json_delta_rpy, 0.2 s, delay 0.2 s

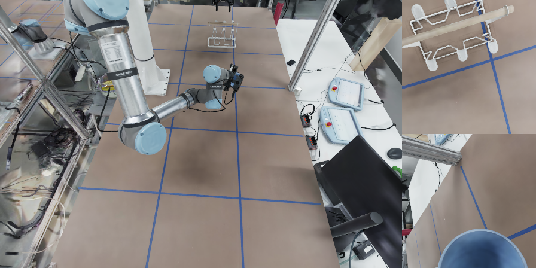R 555 -190 221, 43 65 -62, -31 -54 -78, 75. L 488 384 320, 5 -22 -97, 95 -28 11, 88. Camera 416 -1134 1018, -3 57 -82, 100 6 0

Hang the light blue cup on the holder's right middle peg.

{"right": {"position": {"x": -21.6, "y": 45.7, "z": 15.8}, "rotation": {"roll": 11.2, "pitch": 4.5, "yaw": -1.2}, "grip": 0.40}, "left": {"position": {"x": -7.9, "y": -36.6, "z": 6.5}, "rotation": {"roll": -8.9, "pitch": -1.8, "yaw": -0.5}}}
